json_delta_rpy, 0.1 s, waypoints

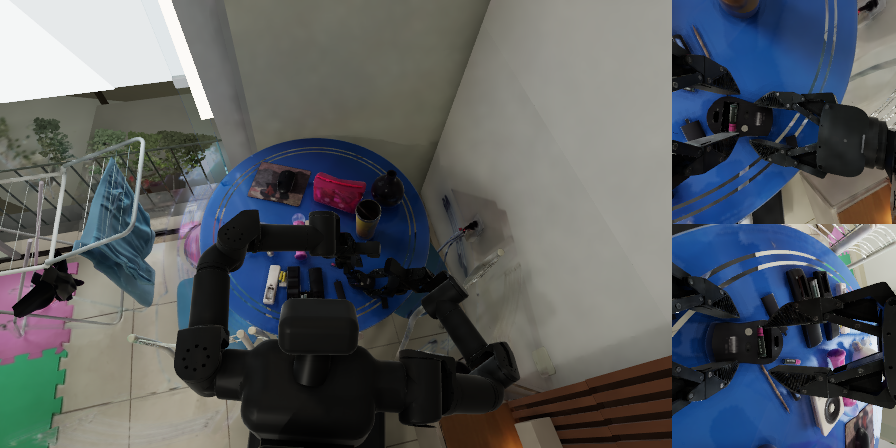R 415 -142 25, 12 71 -69, 99 -17 0, 57. L 429 -100 71, -3 -36 -93, -100 6 1, 53. Camera -129 -42 1389, 49 2 -87, 9 -100 2

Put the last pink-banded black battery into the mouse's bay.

{"right": {"position": {"x": 0.2, "y": -0.6, "z": 0.5}, "rotation": {"roll": 0.1, "pitch": 0.0, "yaw": -0.8}, "grip": 0.41}, "left": {"position": {"x": 17.2, "y": 31.7, "z": 0.0}, "rotation": {"roll": 4.1, "pitch": 1.3, "yaw": 27.9}}}
